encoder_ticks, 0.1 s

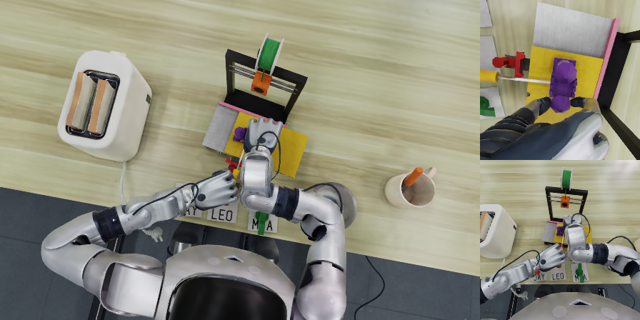R joints -54 -15 72 -6 -82 74 72, 314 -3 118, 7 10 -99, 100 1 7, 23, tips -4 77 133, -2 114 132, -11 81 86, -26 81 86, -39 85 77. L joints -4 62 -45 -36 80 -6 7, 194 33 104, 37 -28 -88, 21 -90 38, 18, tips 4 81 132, 2 114 133, 12 82 88, 27 82 88, 40 86 80. Camera 132 14 819, 17 1 -98, 19 -98 2
1438,1882,2869,1981,1118,2892,2871,23,-4,77,133,-2,114,132,-11,81,86,-26,81,86,-39,85,77,1999,2755,1532,1636,2960,1974,2132,18,4,81,132,2,114,133,12,82,88,27,82,88,40,86,80

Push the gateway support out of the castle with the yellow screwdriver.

1439,1882,2865,1981,1117,2889,2876,0,-4,77,133,-2,114,132,-11,81,86,-26,81,86,-39,85,77,1966,2740,1535,1667,2935,1955,2129,0,4,80,132,2,114,133,12,82,88,27,82,88,40,86,80
